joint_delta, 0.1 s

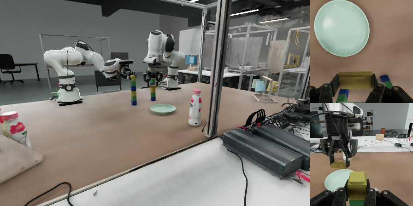R joints -16 -81 104 -150 22 167 81, 324 -111 210, 96 0 -29, 0 -100 -1, 32. L joints 112 -58 -140 -55 -37 94 -22, 478 -30 168, -17 3 -98, -21 -98 1, 63. Camera 1441 -610 386, -81 51 -29, 53 85 0

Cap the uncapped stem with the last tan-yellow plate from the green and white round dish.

R497504502502498501496469 L475526524497493469458459
